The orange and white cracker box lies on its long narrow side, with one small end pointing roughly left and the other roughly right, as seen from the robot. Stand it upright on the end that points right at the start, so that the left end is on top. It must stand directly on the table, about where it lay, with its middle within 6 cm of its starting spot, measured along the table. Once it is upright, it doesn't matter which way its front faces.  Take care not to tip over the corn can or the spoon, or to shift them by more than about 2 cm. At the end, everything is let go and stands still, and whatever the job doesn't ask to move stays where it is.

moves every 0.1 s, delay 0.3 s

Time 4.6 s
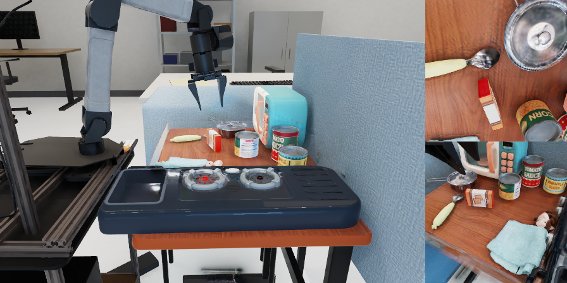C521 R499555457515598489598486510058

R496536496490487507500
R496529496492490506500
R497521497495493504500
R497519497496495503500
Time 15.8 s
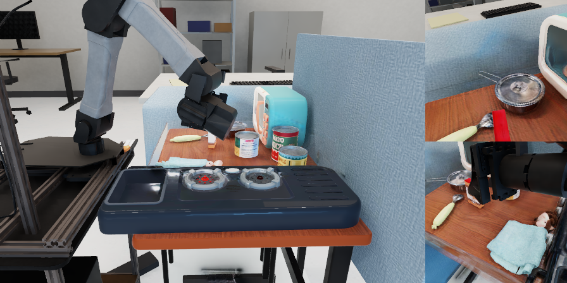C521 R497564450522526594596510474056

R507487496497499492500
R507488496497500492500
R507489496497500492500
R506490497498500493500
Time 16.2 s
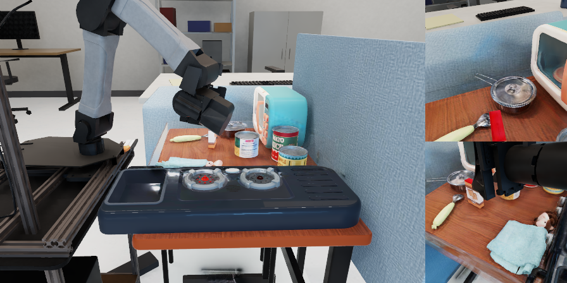C521 R497561447525526593596507472056

R505492497498500495500
R503496499
R501498500
hold
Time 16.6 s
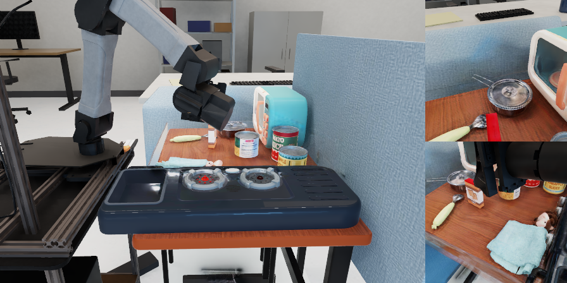C521 R498559447526527593596501473056

hold
hold
hold
hold
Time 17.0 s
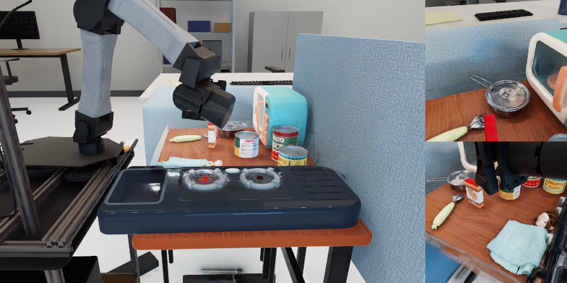C521 R499558446527527593596500473056

hold
hold
hold
hold
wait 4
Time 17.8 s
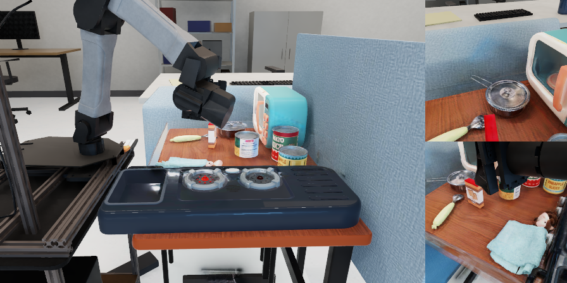C521 R499558446527527593596500472056

done
